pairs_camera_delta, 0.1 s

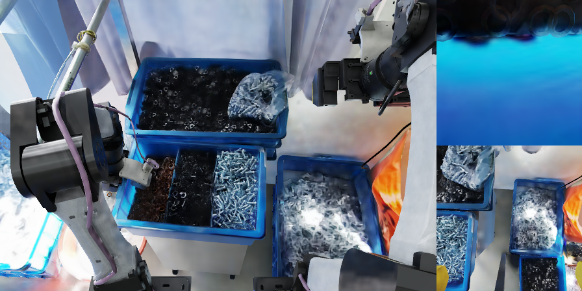R 229 -86 519, 2 8 100, 100 -1 -2, 94. L -278 98 810, -22 58 79, -7 79 -60, 16. Camera 710, 0 -55 -83

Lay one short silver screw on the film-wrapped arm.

R: position x=+0 y=+0 z=+0 | L: position x=-1 y=-14 z=-22 rotation rx=-0.1 ry=-2.6 rz=+1.7 grip=-1
